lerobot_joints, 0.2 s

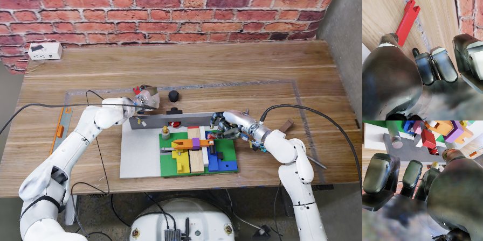R joints -65 -25 4 -118 -22 3 42, 486 -115 157, -2 86 -51, -100 -4 -3, 16, tips 43 -147 237, 44 -171 236, 32 -140 150, 53 -143 142, 67 -149 120. L joints 11 38 56 -78 100 -31 -2, 692 142 50, 53 29 -80, 47 -88 -1, 39, tips -9 142 239, -8 191 237, 4 149 142, 22 154 132, 41 162 118. Camera 0 22 1123, 48 -2 -88, -5 -100 0
{"right_j1.pos": -65.5, "right_j2.pos": -25.4, "right_j3.pos": 4.2, "right_j4.pos": -117.7, "right_j5.pos": -21.8, "right_j6.pos": 2.5, "right_j7.pos": 41.9, "right_grip.pos": 17, "right_thumb_x.pos": 42.7, "right_thumb_y.pos": -146.8, "right_thumb_z.pos": 236.9, "right_index_x.pos": 44.0, "right_index_y.pos": -170.7, "right_index_z.pos": 236.3, "right_middle_x.pos": 31.6, "right_middle_y.pos": -140.3, "right_middle_z.pos": 150.0, "right_ring_x.pos": 53.2, "right_ring_y.pos": -143.4, "right_ring_z.pos": 142.3, "right_little_x.pos": 67.0, "right_little_y.pos": -149.2, "right_little_z.pos": 119.7, "left_j1.pos": 11.0, "left_j2.pos": 38.2, "left_j3.pos": 55.8, "left_j4.pos": -78.3, "left_j5.pos": 99.8, "left_j6.pos": -30.8, "left_j7.pos": -2.3, "left_grip.pos": 40, "left_thumb_x.pos": -8.7, "left_thumb_y.pos": 141.9, "left_thumb_z.pos": 239.4, "left_index_x.pos": -7.8, "left_index_y.pos": 191.2, "left_index_z.pos": 237.3, "left_middle_x.pos": 4.1, "left_middle_y.pos": 149.1, "left_middle_z.pos": 142.0, "left_ring_x.pos": 22.1, "left_ring_y.pos": 153.6, "left_ring_z.pos": 132.4, "left_little_x.pos": 40.8, "left_little_y.pos": 162.1, "left_little_z.pos": 118.0}

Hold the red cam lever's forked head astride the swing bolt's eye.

{"right_j1.pos": -65.5, "right_j2.pos": -25.4, "right_j3.pos": 4.2, "right_j4.pos": -117.7, "right_j5.pos": -21.8, "right_j6.pos": 2.5, "right_j7.pos": 41.9, "right_grip.pos": 20, "right_thumb_x.pos": 42.8, "right_thumb_y.pos": -147.4, "right_thumb_z.pos": 236.6, "right_index_x.pos": 44.0, "right_index_y.pos": -170.1, "right_index_z.pos": 236.0, "right_middle_x.pos": 31.6, "right_middle_y.pos": -140.3, "right_middle_z.pos": 150.0, "right_ring_x.pos": 53.2, "right_ring_y.pos": -143.4, "right_ring_z.pos": 142.3, "right_little_x.pos": 67.0, "right_little_y.pos": -149.2, "right_little_z.pos": 119.7, "left_j1.pos": 10.8, "left_j2.pos": 37.9, "left_j3.pos": 56.0, "left_j4.pos": -77.6, "left_j5.pos": 100.1, "left_j6.pos": -30.6, "left_j7.pos": -1.9, "left_grip.pos": 43, "left_thumb_x.pos": -8.6, "left_thumb_y.pos": 142.3, "left_thumb_z.pos": 239.3, "left_index_x.pos": -7.8, "left_index_y.pos": 191.1, "left_index_z.pos": 237.3, "left_middle_x.pos": 4.1, "left_middle_y.pos": 149.1, "left_middle_z.pos": 142.0, "left_ring_x.pos": 22.1, "left_ring_y.pos": 153.5, "left_ring_z.pos": 132.5, "left_little_x.pos": 40.8, "left_little_y.pos": 162.1, "left_little_z.pos": 118.0}
